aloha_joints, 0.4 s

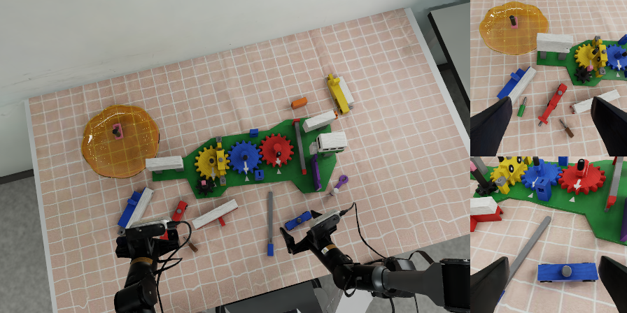R joints 73 81 -18 85 -39 -34, 205 -106 79, 71 24 -66, 22 -97 -11, 99. L joints 6 59 -51 -18 46 19, 286 272 240, 63 -14 -76, -13 -99 6, 89. Camera 167 97 1180, 25 -7 -97, -27 -96 0
[0.112, 1.028, -0.887, -0.314, 0.805, 0.334, 0.88, 1.272, 1.407, -0.308, 1.479, -0.684, -0.595, 0.98]

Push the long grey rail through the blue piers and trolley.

[0.305, 0.858, -0.797, -0.356, 0.810, 0.316, 0.89, 1.296, 1.478, -0.275, 1.500, -0.700, -0.611, 0.98]
